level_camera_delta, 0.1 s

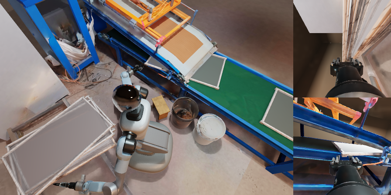R -43 1423 1347, 73 12 68, 69 -16 -71, 48. L -780 1506 43, -100 1 6, 1 100 -1, 48. Camera 1947, 0 85 52, 100 0 0

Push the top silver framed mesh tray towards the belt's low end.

R500506512508514517499 L500500500500500500499
